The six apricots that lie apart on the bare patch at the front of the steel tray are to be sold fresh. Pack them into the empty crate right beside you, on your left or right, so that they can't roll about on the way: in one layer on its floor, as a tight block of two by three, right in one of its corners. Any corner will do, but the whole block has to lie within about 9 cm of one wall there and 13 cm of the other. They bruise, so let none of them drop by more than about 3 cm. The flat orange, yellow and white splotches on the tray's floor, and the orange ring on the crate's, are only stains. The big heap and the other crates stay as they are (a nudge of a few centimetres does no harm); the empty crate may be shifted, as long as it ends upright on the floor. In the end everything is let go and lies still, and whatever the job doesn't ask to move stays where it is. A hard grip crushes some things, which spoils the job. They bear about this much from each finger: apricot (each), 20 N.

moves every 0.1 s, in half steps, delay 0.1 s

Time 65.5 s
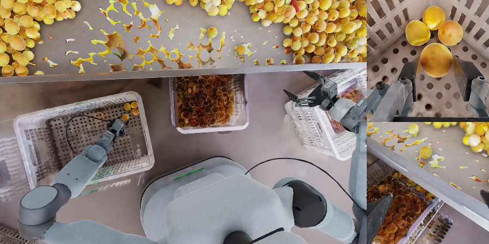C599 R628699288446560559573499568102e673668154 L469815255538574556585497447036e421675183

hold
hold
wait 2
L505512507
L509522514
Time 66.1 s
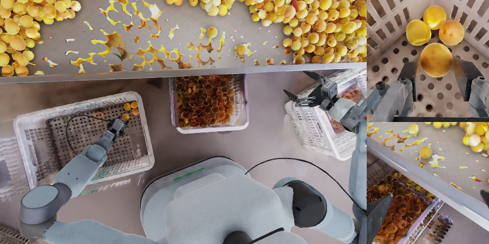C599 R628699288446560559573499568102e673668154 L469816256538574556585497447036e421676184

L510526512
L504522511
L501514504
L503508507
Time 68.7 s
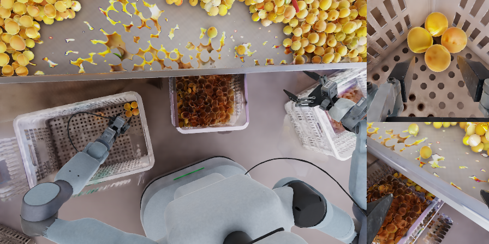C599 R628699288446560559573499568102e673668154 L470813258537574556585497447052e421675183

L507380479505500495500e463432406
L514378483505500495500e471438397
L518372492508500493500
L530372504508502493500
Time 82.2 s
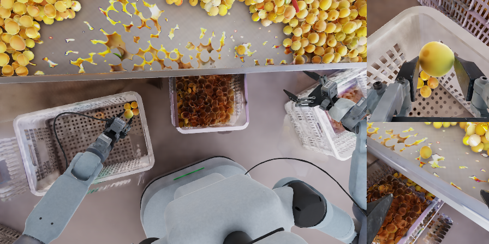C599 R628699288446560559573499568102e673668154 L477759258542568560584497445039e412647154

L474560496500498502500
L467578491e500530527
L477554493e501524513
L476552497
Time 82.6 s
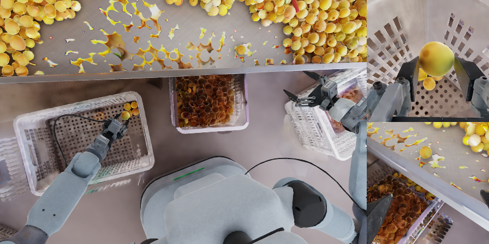C599 R628699288446560559573499568102e673668154 L473771256541568560584497446039e412651159

L477558503500498500500
L469574499
L476552499
L475552503
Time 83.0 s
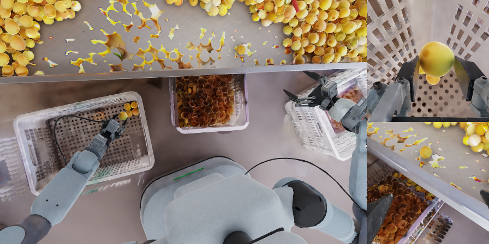C599 R628699288446560559573499568102e673668154 L469782256541568560584497446039e413656165

L474562509
L472576506
L477552503e507534514
L476550507497498503500e510538512
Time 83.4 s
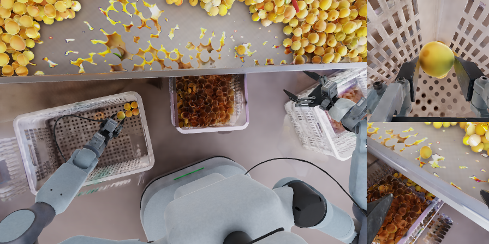C599 R628699288446560559573499568102e673668154 L466793257541568560584497446039e415662172

L476558515
L476566515
L477552509
L477542509
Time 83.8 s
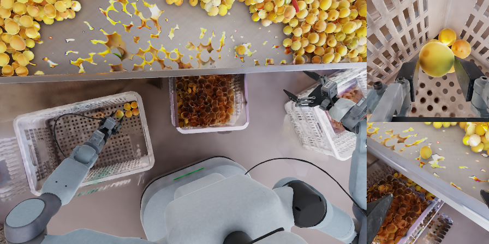C599 R628699288446560559573499568102e673668154 L463804259540569560585497447039e417669177

L485534511
L487528512
L488524508
L490518508
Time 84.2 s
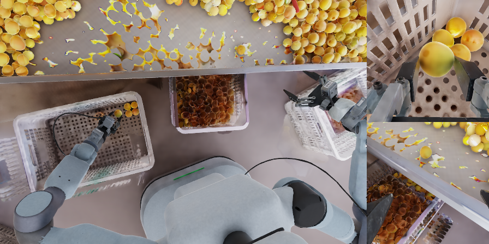C599 R628699288446560559573499568102e673668154 L460811260540570560585497447039e420674180

L492516507
L492514508
L492514508
L494514507e505516497
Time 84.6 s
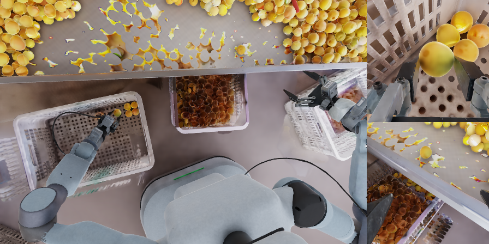C599 R628699288446560559573499568102e673668154 L459814261540570560585497447039e421677181

L495510505e503514495
L495506503
L495502503
hold
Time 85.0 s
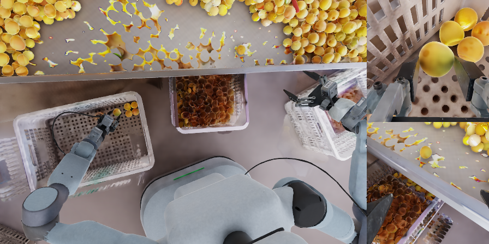C599 R628699288446560559573499568102e673668154 L458815262539570560585497447039e422679181

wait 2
L504512509
L507524514
L509526514
L504522511
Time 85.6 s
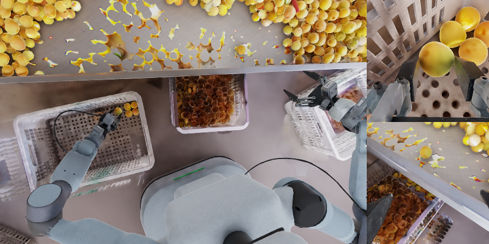C599 R628699288446560559573499568102e673668154 L460818264540570560585497447039e423682183

L499512506
L500506508
L502506511
L506508511
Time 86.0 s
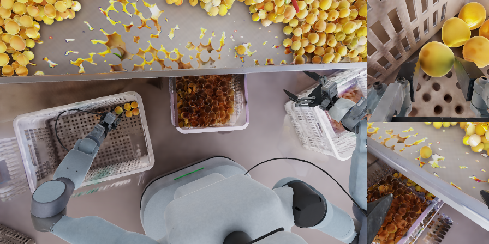C599 R628699288446560559573499568102e673668154 L460821265539570560585497447039e425684185

L506510510
L502508509
L503504507
L501500506
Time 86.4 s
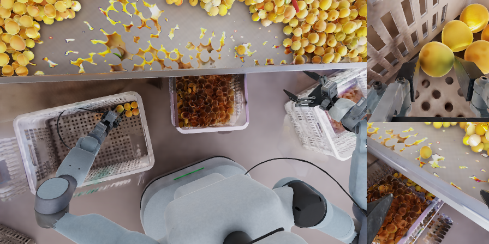C599 R628699288446560559573499568102e673668154 L462823267540570560585497447039e427686186

L500500502498500500514
L500500502498500500506
L497498503
L497498503
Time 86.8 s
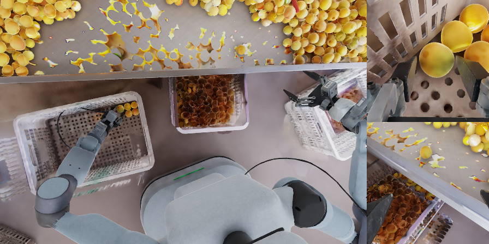C599 R628699288446560559573499568102e673668154 L462823267540570559585497447046e427686187

hold
hold
hold
hold
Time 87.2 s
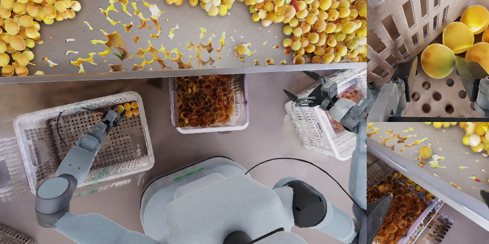C599 R628699288446560559573499568102e673668154 L462823267540570559585497447045e426685186

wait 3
L495484493
L491468486
L490438473
L495416466
L514398464502500498511
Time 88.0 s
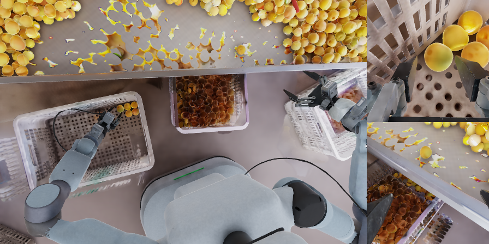C599 R628699288446560559573499568102e673668154 L459814264539571559585497447045e422678181

L534392467502500498511e463432418
L550388466501502496509e470438412
L551384474503502495500
L552382487505504495500
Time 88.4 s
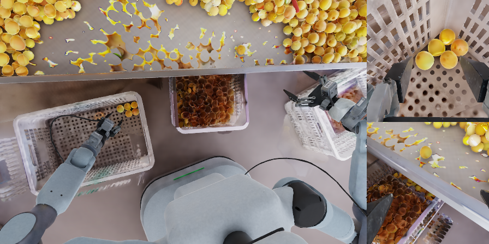C599 R628699288446560559573499568102e673668154 L462794256539571559585498447055e415664166

L553384491505504497500
L554384504505506497500
L557382512503508497500
L555384522502510498500
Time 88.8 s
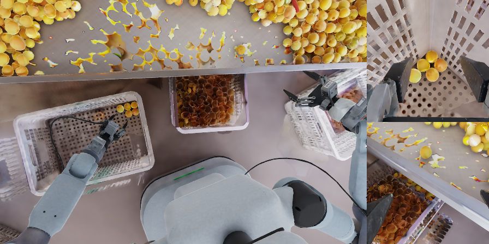C599 R628699288446560559573499568102e673668154 L470773255541569559584497445056e413655153

L554384526504510499500e503488460
L553386528505512497500e503494470
L553390530505512497500
L550390535504512499500
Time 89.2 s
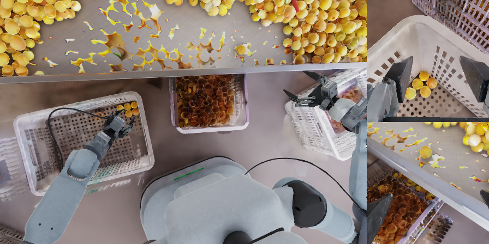C599 R628699288446560559573499568102e673668154 L480751259546569557580497439056e413651147

L552390536504512499500
L555394539504512499500
L559398540503512497500
L562402542503514497500
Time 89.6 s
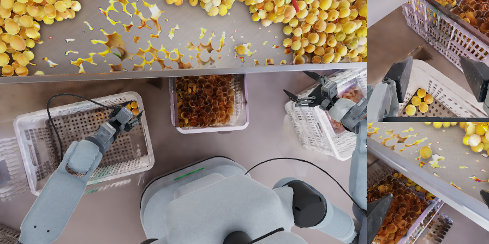C599 R628699288446560559573499568102e673668154 L490731266551567554575496434056e413649150

L565408547505514497500
L573418551505514495500e499504571
L575428551503512495500e503504580
L570448546501510494500
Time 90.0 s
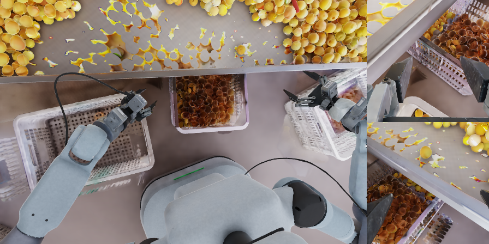C599 R628699288446560559573499568102e673668154 L504713275558565549568495427056e413648162

L560462542503510495500
L555470539503508495500
L533482526501504496500
L537486527501504496500
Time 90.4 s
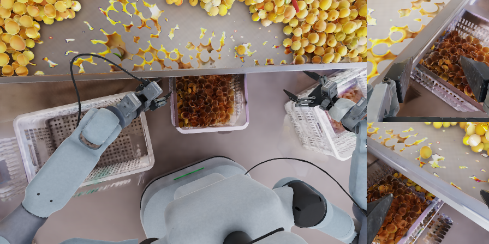C599 R628699288446560559573499568102e673668154 L516706282564562546563493422056e414648177

L548488533501506494500e514482558
L566486537502510492500e521480572
L533496526
L535500526501504496500
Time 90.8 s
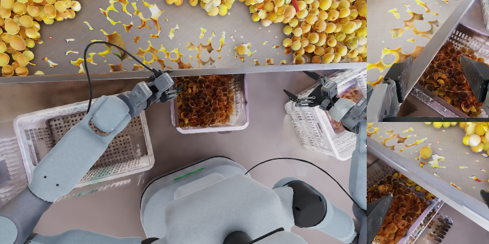C599 R628699288446560559573499568102e673668154 L526703288569559543558491419056e417646188

L552500532499506494500
L568502535500508492500
L540500525499504494500
L538504525499504494500e522494542
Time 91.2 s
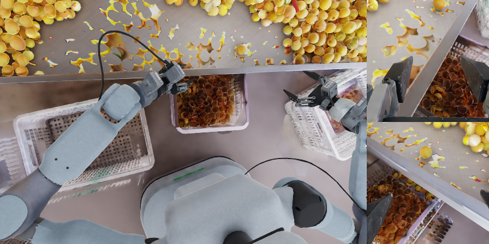C599 R628699288446560559573499568102e673668154 L536703294573556540554488417056e421647198

L552506532499506494500e529498554
L566510535499508494500
L540508525499504494500
L538508525497504493500
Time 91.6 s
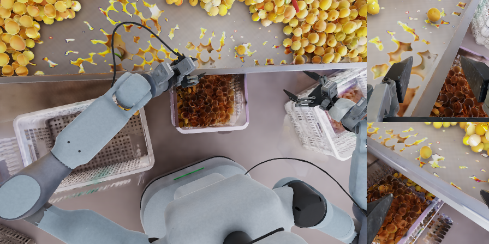C599 R628699288446560559573499568102e673668154 L547704299577553536550486415056e427648208

L550508532498506491500
L568506535498508491500
L537506527499504496500
L537508527499504496500
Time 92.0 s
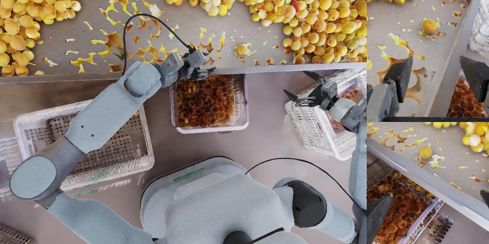C599 R628699288446560559573499568102e673668154 L557705304581549532545482413056e434651217

L550514533499504494500
L566518535497506493500
L538512525
L535514528498502498500
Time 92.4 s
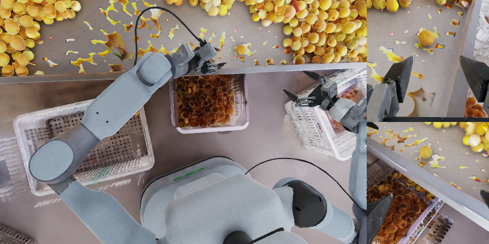C599 R628699288446560559573499568102e673668154 L567707309584547528541479411056e442654225

L547520531498504498500
L557526529e555534537
L535522526498502500500e540532523
L526520520
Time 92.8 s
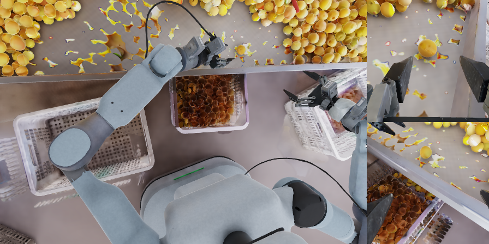C599 R628699288446560559573499568102e673668154 L576710314585546525538478410056e451657231

L520520519
L520520513
L516518512500500502500
L514516509
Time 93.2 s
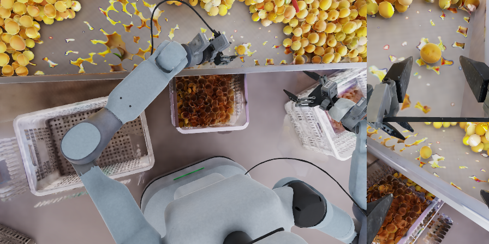C599 R628699288446560559573499568102e673668154 L581713318585546525538477411056e456660234

L513514507
L509514504
L509514504500502502500
L511512505
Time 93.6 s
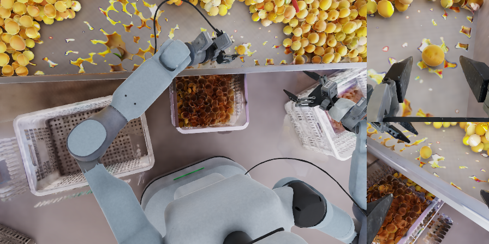C599 R628699288446560559573499568102e673668154 L583715319585547524538477411056e459661235

L507510506
L502508502e504514499
L500506500e500512498
hold
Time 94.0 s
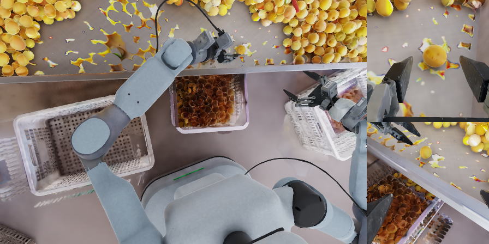C599 R628699288446560559573499568102e673668154 L584717320585547524538477410056e461662236

hold
hold
L512516503
L521526505
L526532502
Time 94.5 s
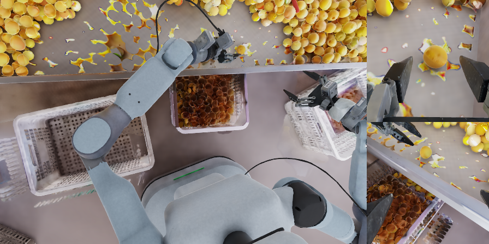C599 R628699288446560559573499568102e673668154 L586718320585547524538477410056e462663236

L518526504
L513520505500498500495
L511516505500500500495
L512514503500500502493
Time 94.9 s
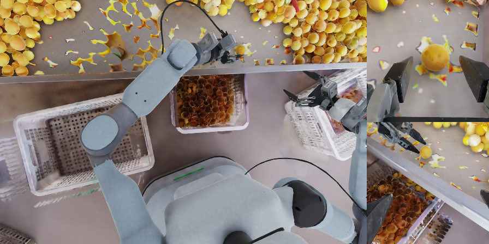C599 R628699288446560559573499568102e673668154 L590722321585547524538477410054e466666238

L509514504e512520501
L509514504e513522499
L512512503
L510508502
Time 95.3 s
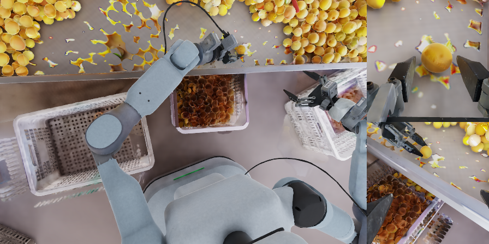C599 R628699288446560559573499568102e673668154 L591725321585548524538477410049e468669238

L506504501500500500495
L502502500500500498495
L500502500500500500492
L500502500500500500492
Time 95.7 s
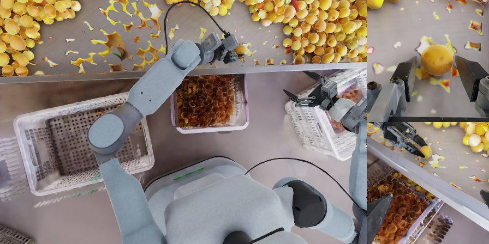C599 R628699288446560559573499568102e673668154 L593725321585547524538477410044e469669238

L500500500500500500492
L500500502500500500492
L500500500500500500492
L500500500500500500492
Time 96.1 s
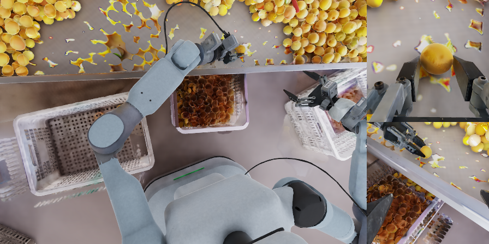C599 R628699288446560559573499568102e673668154 L592725321585548524538477411037e469669238

L500500500500500500495
L502500500500500500495
L500500500500500500506
hold
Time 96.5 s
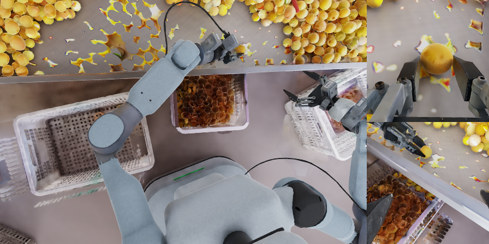C599 R628699288446560559573499568102e673668154 L592725321585548524538477411036e469669238

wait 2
L488482497
L477466493
L457438489
L447422480502500498500
L433416469503500495500
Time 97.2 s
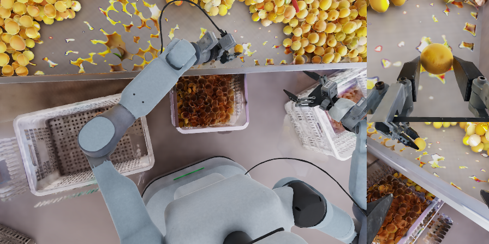C599 R628699288446560559573499568102e673668154 L586718320585548524539477411036e462666236

L427422457504500493500
L430450454502498498500
L440472456503496503500
L447482453503496503500
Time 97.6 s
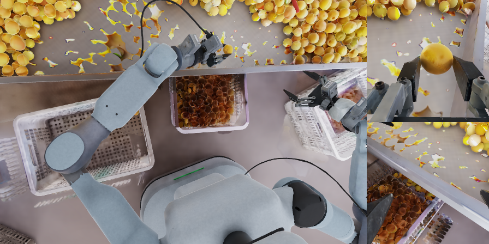C599 R628699288446560559573499568102e673668154 L571706314585546527540478411036e447661227

L466488468
L463490471501498504500
L450494467501494506500
L432494463502492509500
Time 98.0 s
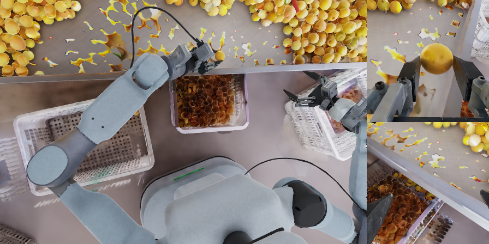C599 R628699288446560559573499568102e673668154 L561704308583547531544481412036e438659220

L464496470
L466496470501498504500
L448500466501494506500e463470455
L432500465502492511500e457462443
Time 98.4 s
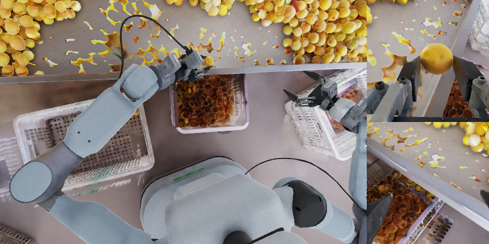C599 R628699288446560559573499568102e673668154 L551703302579550534548483414036e430656211

L463498471501496506500
L464500470501496506500
L448502464500494508500
L434500463500492508500
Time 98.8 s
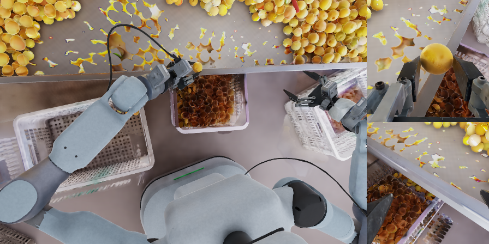C599 R628699288446560559573499568102e673668154 L540703297575554539553487416036e424651202

L461500473501496504500e480472461
L461506473501496506500e482470461
L448510466500494508500
L435510461498492508500
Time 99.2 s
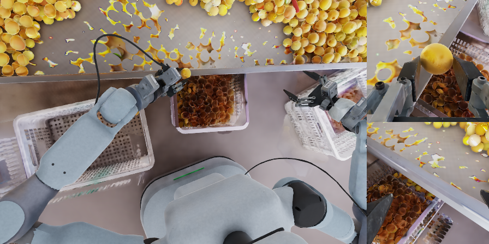C599 R628699288446560559573499568102e673668154 L530704291570557542557490418036e419647192

L461508471499496506500
L465512472499496504500
L452518467499494506500
L437524462498492508500e486486435
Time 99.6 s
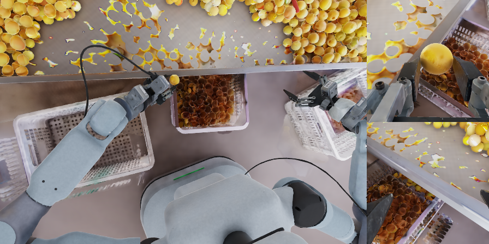C599 R628699288446560559573499568102e673668154 L520706286566560545561492421036e415646182

L463514471499496504500e493482459
L467520472499496504500
L456530468499494504500
L445538463499490506500
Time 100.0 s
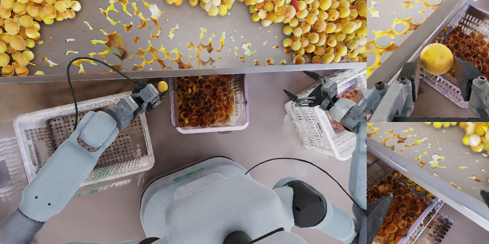C599 R628699288446560559573499568102e673668154 L510710280561563548565495424036e413644172

L467526472498494502500
L473528474498496502500
L463540471497494503500
L455552463497492503500
